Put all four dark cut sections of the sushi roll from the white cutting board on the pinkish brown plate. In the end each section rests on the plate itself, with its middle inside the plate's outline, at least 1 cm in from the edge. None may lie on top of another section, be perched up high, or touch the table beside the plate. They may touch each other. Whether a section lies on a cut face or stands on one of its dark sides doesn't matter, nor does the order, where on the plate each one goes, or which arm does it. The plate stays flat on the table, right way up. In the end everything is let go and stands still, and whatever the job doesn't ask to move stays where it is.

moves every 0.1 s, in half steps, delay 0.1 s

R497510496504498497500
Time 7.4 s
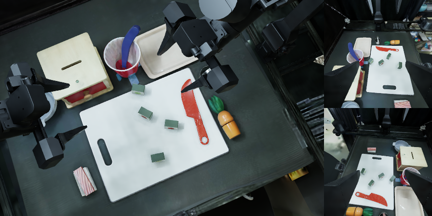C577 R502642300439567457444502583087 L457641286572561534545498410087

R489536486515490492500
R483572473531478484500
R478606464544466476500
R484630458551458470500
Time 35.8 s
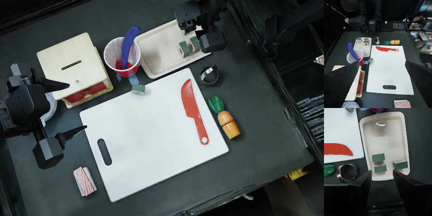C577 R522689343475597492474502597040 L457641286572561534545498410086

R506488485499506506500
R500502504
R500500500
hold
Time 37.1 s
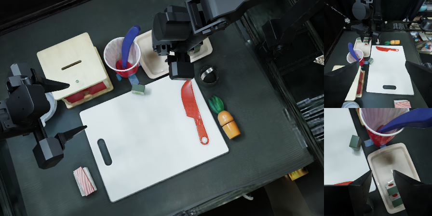C577 R496696329456590500492496600040 L457641286572561534545498410086

R416540418493518523500
R436536424492514520500
R454530440492510516500
R474520464494508511500
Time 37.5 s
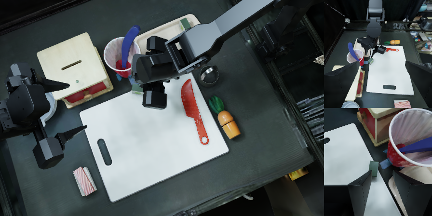C577 R482703314444583501503501600040 L457641286572561534545498410086

R489508483497504505500
R497502496
hold
hold
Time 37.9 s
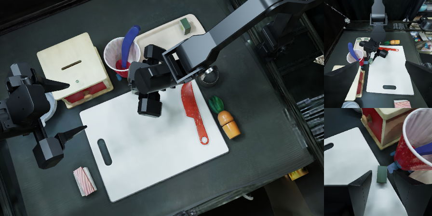C577 R481705313442581501504501600040 L457641286572561534545498410086

hold
R504512500500508500500
R510522498500514500500
R507530499501510498500
R502530501
R500530500
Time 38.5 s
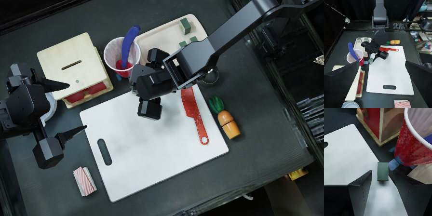C577 R482710313443582505511501599040 L457641286572561534545498410086

R503526499
R502518501500500500490
R501512503500502500490
R500506500500500500478
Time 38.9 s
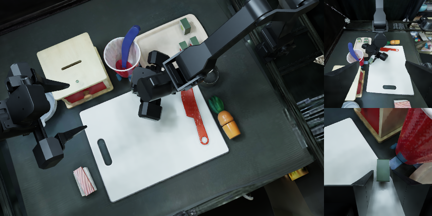C577 R482713313443582505511501599024 L457641286572561534545498410086

R500502500500500500485
R500500500500500500490
R502500501500500500494
R500500500500500500494
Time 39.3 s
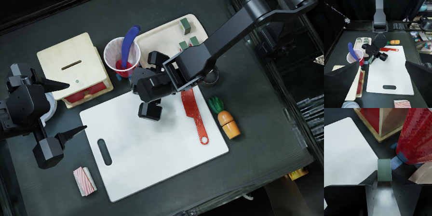C577 R482713313442582505511501599019 L457641286572561534545498410086

R502502501500500500494
R500474500500500500504
R502450501
R511432501499512502500
R526432507499522502500
R521460504500516500500
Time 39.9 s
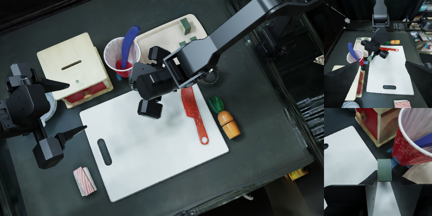C577 R485702313443582510518501598019 L457641286572561534545498410086

R506484501
hold
hold
hold
